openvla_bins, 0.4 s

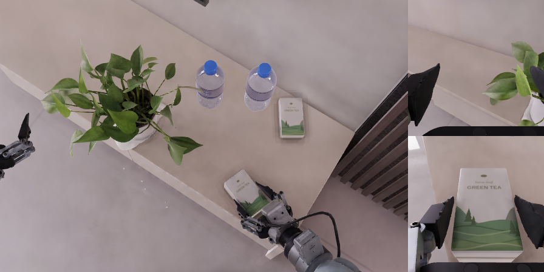R 99 132 1169, -52 -52 67, 80 -57 19, 63. L -385 -45 973, 6 -82 57, 100 6 -2, 92. Camera 1197, 0 -31 -95

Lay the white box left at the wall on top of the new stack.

132 125 112 128 128 129 189 128 128 128 128 128 128 255
